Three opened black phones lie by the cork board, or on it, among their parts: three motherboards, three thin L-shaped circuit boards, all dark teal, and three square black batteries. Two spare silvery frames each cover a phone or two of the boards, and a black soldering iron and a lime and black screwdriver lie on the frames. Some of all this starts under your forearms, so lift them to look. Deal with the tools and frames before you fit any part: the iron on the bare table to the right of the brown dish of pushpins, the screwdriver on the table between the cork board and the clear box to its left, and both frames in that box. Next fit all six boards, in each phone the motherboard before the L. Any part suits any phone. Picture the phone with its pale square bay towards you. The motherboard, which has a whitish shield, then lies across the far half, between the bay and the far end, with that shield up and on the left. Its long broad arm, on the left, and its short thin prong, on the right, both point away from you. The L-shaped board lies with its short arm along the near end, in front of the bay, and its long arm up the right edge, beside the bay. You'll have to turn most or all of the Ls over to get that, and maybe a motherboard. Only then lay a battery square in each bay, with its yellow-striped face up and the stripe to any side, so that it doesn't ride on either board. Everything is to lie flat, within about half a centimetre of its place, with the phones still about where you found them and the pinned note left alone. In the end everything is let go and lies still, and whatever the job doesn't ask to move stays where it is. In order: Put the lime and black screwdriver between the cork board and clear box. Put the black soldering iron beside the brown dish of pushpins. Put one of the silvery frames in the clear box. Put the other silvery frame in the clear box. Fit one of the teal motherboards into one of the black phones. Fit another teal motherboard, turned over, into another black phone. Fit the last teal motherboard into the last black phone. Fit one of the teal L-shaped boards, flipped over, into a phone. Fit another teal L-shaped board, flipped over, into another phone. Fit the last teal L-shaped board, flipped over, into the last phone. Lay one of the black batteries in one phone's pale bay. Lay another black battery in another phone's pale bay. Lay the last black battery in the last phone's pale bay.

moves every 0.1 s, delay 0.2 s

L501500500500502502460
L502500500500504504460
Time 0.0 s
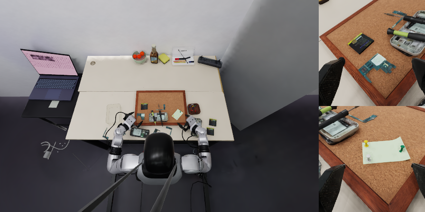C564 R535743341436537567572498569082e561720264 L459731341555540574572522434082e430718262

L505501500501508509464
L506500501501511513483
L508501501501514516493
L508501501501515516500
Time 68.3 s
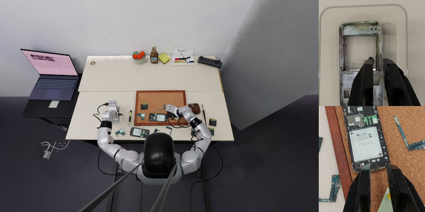C564 R510739347438576517525500597019e558697299 L415738355488585551599507511011e424687291

L503492500
L502498500
L502498501
L502498501
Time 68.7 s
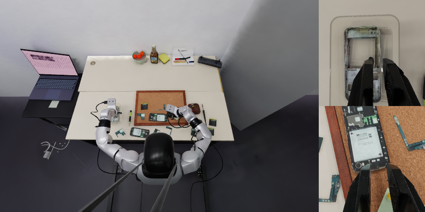C564 R510739347438576517525500597019e558697299 L415735355488585551599507511011e424685291

L502498501
L502498501
L501499500
L501499500
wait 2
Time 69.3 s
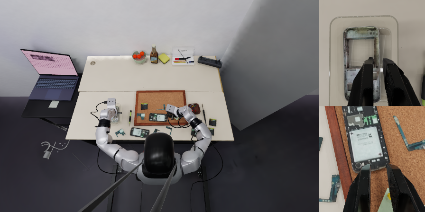C564 R510739347438576517525500597019e558697299 L416734355489585551599506511011e424685291

hold
hold
R496499494500502501540 L507500498501500500531
R492499488500503501540 L515500496501501500531
R485498477499504501540 L529499494503502499519
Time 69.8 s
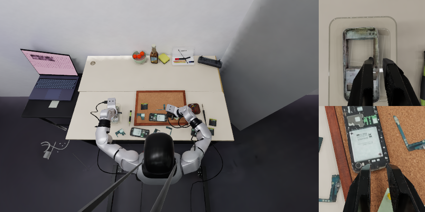C564 R510740346438577517526500597032e559697299 L416734355489585551599506511023e423686290

R480497471500505501527 L538498494504504498500
R480497470500505501515 L539496495505504497500
R479498469500505501505 L541496496505504497500e499516493
R478499468500505501500 L541498494505503498500e501521495
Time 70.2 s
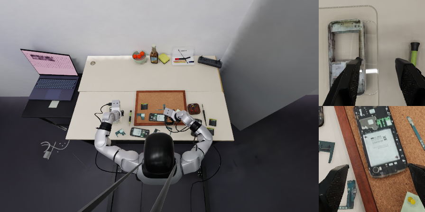C564 R504740337439576521533500594077e559701296 L428735351492584554600505507041e422689286

R477501465500505501500 L544497493505504497500
R485500477500503501500 L529494497505503498500
R487502479500503500500 L530500496504503498500
R487505478500504500500 L533506494504502498500e508524500
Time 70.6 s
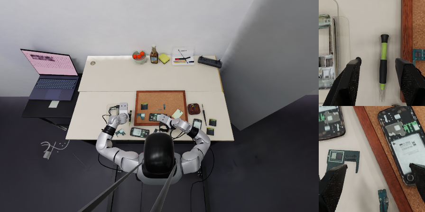C564 R497741327440576525539501592077e557708293 L440735348495581558600503504041e423695285

R482508470500504501500 L542509492504504498500e512530501
R489504480 L528504496504502499500
R492502487 L520501498504501501500
R495502491 L519505496503501500500
